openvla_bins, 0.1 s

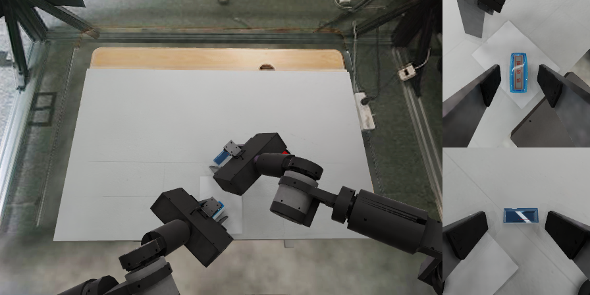R 11 31 815, -45 -2 89, 69 -65 33, 74. L -17 152 741, 34 -1 94, 72 65 -25, 50. Camera 784, 4 -40 -92

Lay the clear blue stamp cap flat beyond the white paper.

131 128 114 128 128 128 218 126 127 117 128 128 128 148
